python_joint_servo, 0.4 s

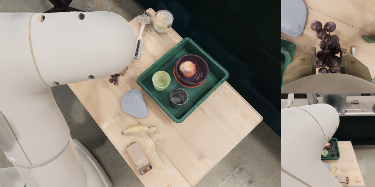R joints 53 33 6 111 -7 35 45, 505 181 94, 0 0 -100, -35 94 0, 48. Camera 332 -173 934, 20 24 -95, 75 -66 -1
arm.servo_j([0.923, 0.583, 0.105, 1.935, -0.116, 0.613, 0.793])
arm.gripper.move(0.048)

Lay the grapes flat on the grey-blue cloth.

arm.servo_j([0.700, 0.466, 0.239, 2.031, -0.173, 0.656, 0.225])
arm.gripper.move(0.003)
